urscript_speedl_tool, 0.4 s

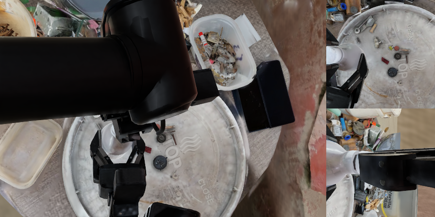R 86 735 156, -7 31 95, 100 -1 7, 63. L 85 649 158, 2 100 -2, 27 -2 -96, 29. Camera 864, 23 93 28, 97 -24 0

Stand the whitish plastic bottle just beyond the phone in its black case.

speedl(in_tool([0.001, -0.001, -0.002, 0.00, 0.00, 0.00]), a=5) # right
rq_move(201) # right
speedl(in_tool([-0.001, 0.000, 0.001, -0.01, -0.01, 1.21]), a=5) # left
rq_move(255) # left
